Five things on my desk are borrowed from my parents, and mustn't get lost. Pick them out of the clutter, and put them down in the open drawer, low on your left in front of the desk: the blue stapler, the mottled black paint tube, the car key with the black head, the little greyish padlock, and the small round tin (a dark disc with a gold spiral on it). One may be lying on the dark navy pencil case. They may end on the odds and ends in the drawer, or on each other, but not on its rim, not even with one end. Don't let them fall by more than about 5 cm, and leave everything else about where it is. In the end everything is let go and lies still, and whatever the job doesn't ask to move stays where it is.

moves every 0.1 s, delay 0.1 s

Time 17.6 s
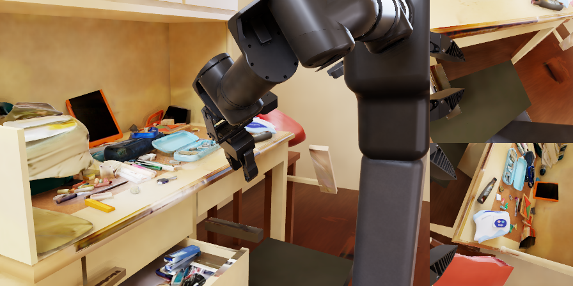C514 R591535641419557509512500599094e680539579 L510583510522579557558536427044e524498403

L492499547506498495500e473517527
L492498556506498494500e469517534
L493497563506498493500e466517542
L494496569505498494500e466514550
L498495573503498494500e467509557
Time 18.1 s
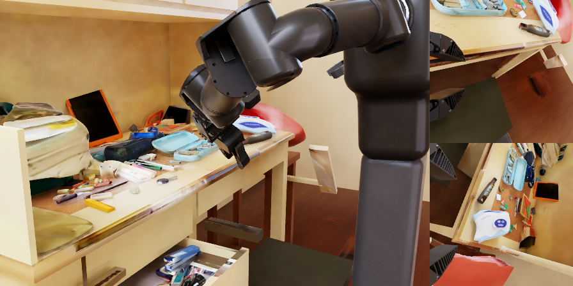C514 R591535641419557509512500599094e680539579 L507582537528570566566536434044e510506420

L502493576502499495500e469504564
L505493576501499496500e474499569
L509493574500500497500e479493571
L512493572498500499500e486488573
L514493568497500501500e493484572
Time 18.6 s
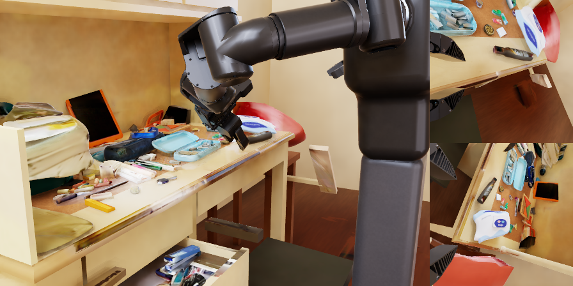C514 R591535641419557509512500599094e680539579 L511578576533566568570531436044e497506453

L516493563497500503500e499481569
L516494556496500504500e505479564
L516494549496499505500e510479558
L515495543497499506500e513480551
L514496535497500506500e515482543
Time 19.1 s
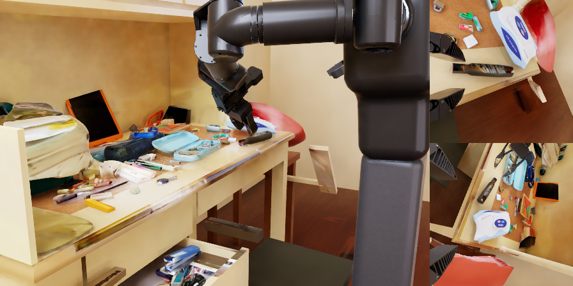C514 R591535641419557509512500599094e680539579 L521575605529571564570530435044e498497486

L511496527497500505500e514486533
L507497519498499504500e511490523
L503499511e507494513
L500500504e503497505
hold
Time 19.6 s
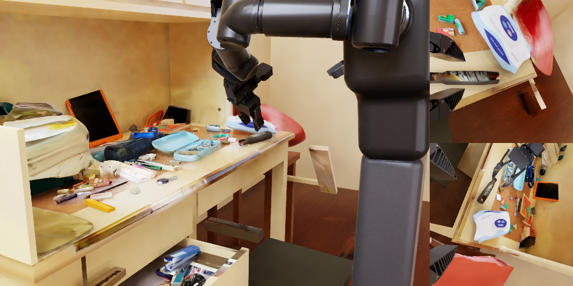C514 R591535641419557509512500599094e680539579 L525573616525575562568532434044e504492500

hold
hold
hold
L501505502500500500514
L502510504500500500514
L503513504500500500511
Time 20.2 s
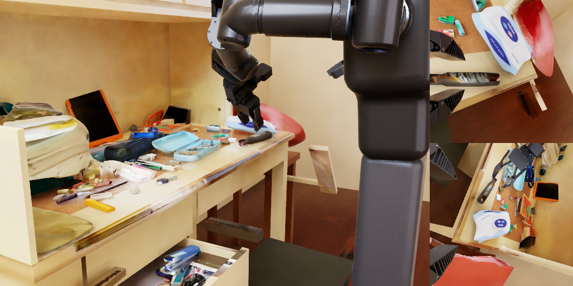C514 R591535641419557509512500599094e680539579 L525574616524575562568532434051e504492500

L502513504
L501513504e502519501
L502514503e502521500
L503512504
L501511505
